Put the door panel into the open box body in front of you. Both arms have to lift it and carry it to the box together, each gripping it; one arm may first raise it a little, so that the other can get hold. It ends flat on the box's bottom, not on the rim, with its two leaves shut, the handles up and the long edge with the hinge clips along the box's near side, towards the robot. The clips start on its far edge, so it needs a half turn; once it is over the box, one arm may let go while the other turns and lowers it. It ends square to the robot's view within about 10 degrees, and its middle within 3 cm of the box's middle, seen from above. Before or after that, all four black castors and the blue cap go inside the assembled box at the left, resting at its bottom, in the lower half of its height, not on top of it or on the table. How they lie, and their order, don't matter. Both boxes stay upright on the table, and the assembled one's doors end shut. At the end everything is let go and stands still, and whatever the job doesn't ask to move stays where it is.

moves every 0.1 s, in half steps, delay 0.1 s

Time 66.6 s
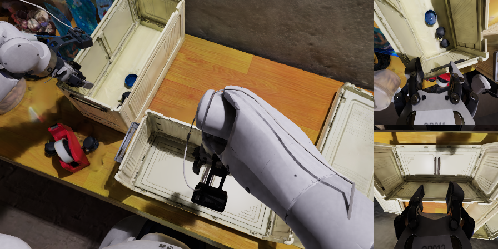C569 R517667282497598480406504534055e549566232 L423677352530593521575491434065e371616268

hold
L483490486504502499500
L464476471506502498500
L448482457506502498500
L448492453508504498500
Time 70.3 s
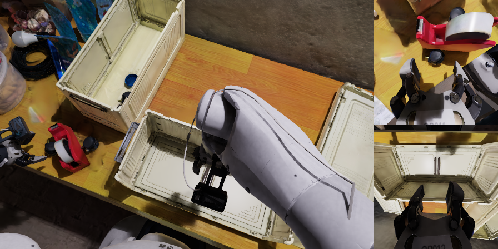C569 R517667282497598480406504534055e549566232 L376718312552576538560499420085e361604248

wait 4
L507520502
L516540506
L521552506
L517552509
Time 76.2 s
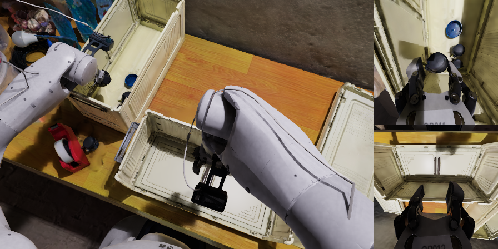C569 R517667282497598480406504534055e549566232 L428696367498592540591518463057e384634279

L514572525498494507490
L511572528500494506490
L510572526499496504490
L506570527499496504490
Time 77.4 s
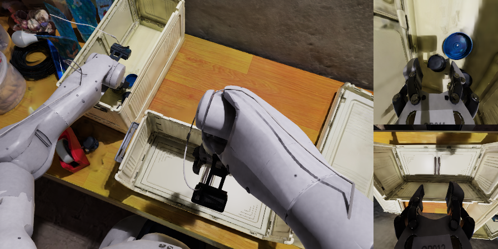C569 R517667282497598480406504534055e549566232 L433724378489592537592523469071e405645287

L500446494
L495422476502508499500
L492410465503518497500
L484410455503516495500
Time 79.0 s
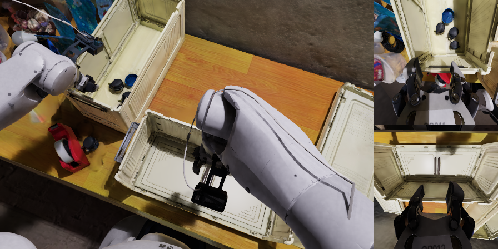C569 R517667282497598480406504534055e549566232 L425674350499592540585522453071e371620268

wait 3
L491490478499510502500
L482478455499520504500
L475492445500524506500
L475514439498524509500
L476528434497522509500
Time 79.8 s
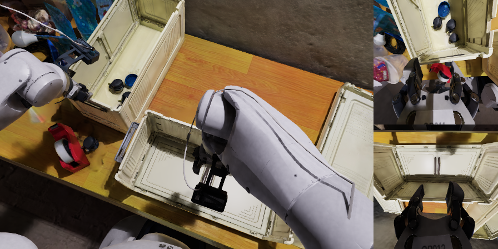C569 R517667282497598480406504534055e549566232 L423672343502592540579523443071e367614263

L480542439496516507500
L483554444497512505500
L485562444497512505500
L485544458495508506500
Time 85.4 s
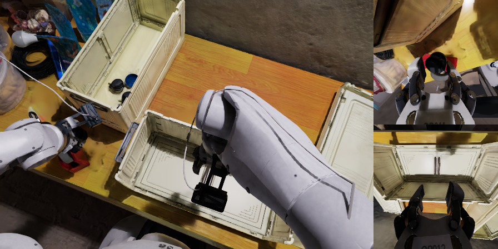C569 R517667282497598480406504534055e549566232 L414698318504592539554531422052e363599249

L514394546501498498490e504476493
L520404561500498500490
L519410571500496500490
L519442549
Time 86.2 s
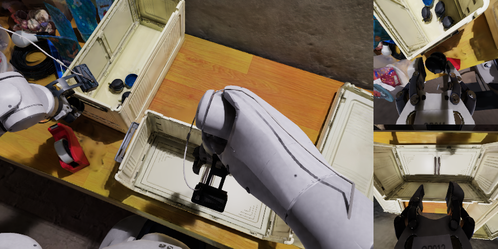C569 R517667282497598480406504534055e549566232 L419674331505592539556529423052e363600251

hold
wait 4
L507486523
L513472544498498501490
L524474566
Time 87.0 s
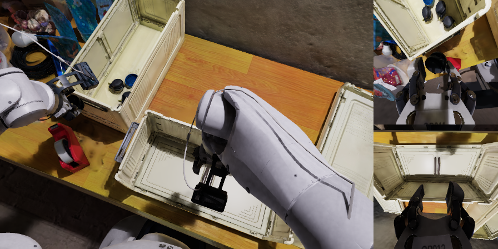C569 R517667282497598480406504534055e549566232 L419673333504593538556529423052e364604254

L526486574501496496490
L528494573
L518496545
L516514539499498498490
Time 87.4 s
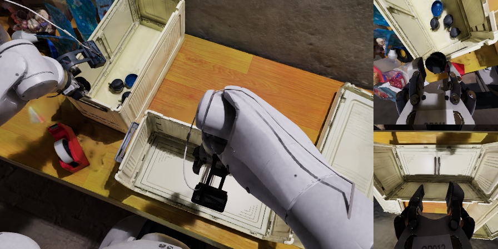C569 R517667282497598480406504534055e549566232 L423670346504593538558528423052e369619265

L512536547496496501490
L519550551492496500490
L513532530e526510530
L508540520492494502490e523502527
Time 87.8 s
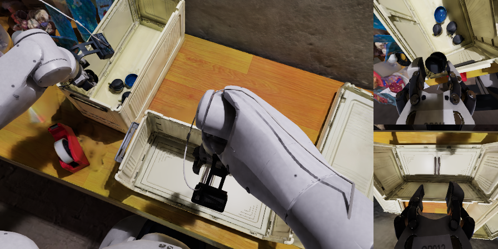C569 R517667282497598480406504534055e549566232 L426676354503593536559527424052e375627272

L504556528491490505490
L508574527487488504490
L505546515490492503490
L501546510490492503490
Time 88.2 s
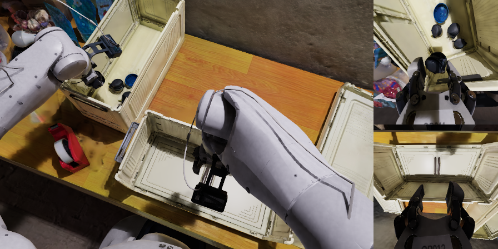C569 R517667282497598480406504534055e549566232 L427686360499596529563523426052e382630278

L499560511487490506490e531504526
L500580506483490507490e540506530
L498550509491494505490
L498548507493494504490
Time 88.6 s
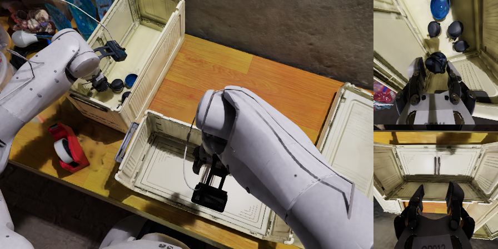C569 R517667282497598480406504534055e549566232 L427698361494598521567519428052e389633283

L498560509493492504490
L501578504489492505490
L500554500493496504490e528500517
L498554501493496504490e527498515
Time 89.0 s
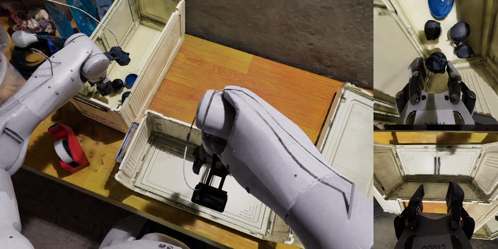C569 R517667282497598480406504534055e549566232 L427709362490598514570517430052e396636286

L494560508493496506490
L497576503492496507490
L498550501495496504490
L496534499497498503490
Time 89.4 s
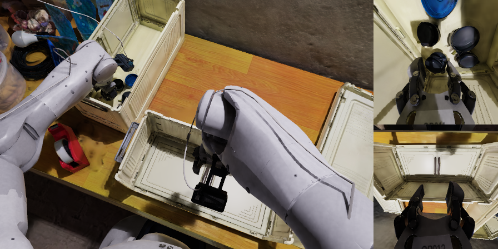C569 R517667282497598480406504534055e549566232 L427719363486599510571517431052e402638289

L497530503499498502490
L500522500498500501515
L500510500500500500515
L500502500500500500513
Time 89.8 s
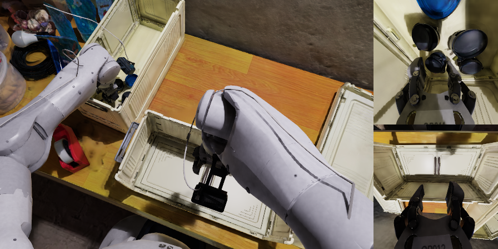C569 R517667282497598480406504534055e549566232 L426724363485599507571516432058e406639290

Le497486505
L502472499e485474505
L497442503
L502418493507492494500
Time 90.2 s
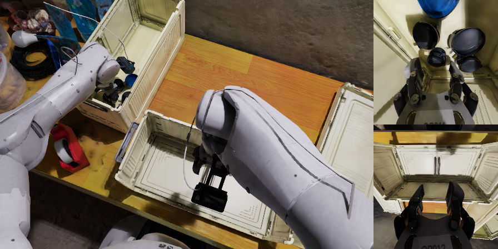C569 R517667282497598480406504534055e549566232 L427723363485599507571516432066e406637291

L506408484512486486500
L500400479514486483500
L501402477511488482500
L500408479511484480500
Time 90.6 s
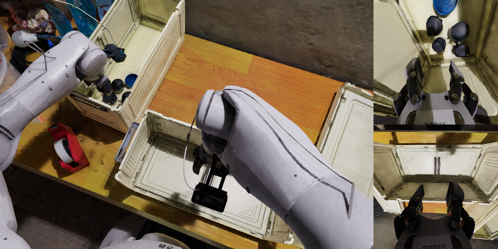C569 R517667282497598480406504534055e549566232 L426705361491599513578516439066e393630287

L499410484513482480500e442452465
L495412485514482477500e442450461
L492412488516482476500
L490412486514482477500
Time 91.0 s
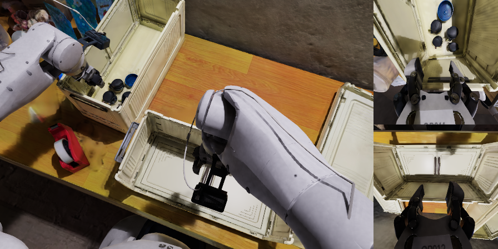C569 R517667282497598480406504534055e549566232 L425684357505597523588507452066e380621278

L491408490515484475500
L494444495510490484500
L497482497503496495500
L507504494
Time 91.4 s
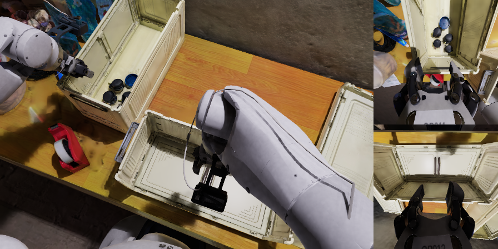C569 R517667282497598480406504534055e549566232 L423670356514594532592500461066e373616271

L505504496
L505504496
L503504497
L501504498
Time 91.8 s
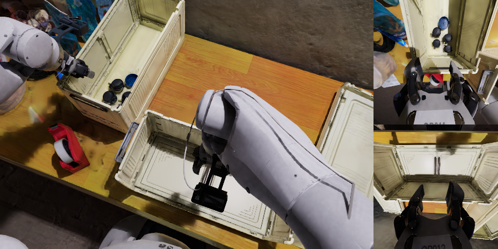C569 R517667282497598480406504534055e549566232 L424670356514594531592499461066e373616271

hold
hold
hold
hold
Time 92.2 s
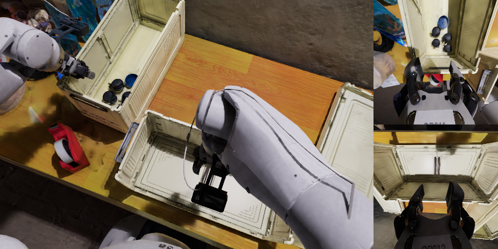C569 R517667282497598480406504534055e549566232 L424670356514594531592499461066e373616271

hold
hold
hold
hold
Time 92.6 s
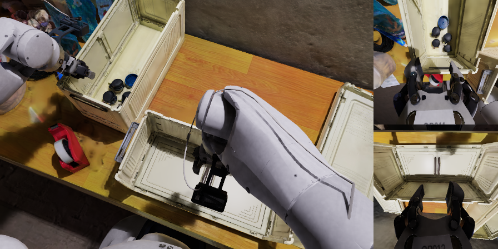C569 R517667282497598480406504534055e549566232 L424670356514594531592499461066e373616271

hold
hold
hold
hold
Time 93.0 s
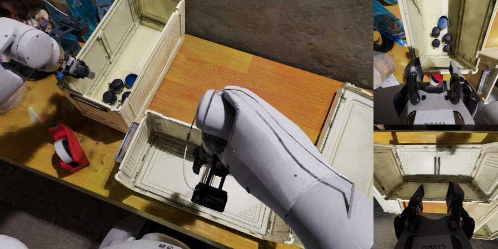C569 R517667282497598480406504534055e549566232 L424670356514594531592499461066e373616271

hold
hold
hold
hold
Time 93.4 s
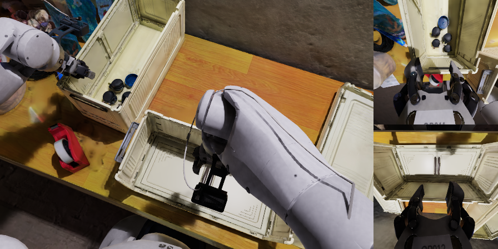C569 R517667282497598480406504534055e549566232 L424670356514594531592499461066e373616271

done
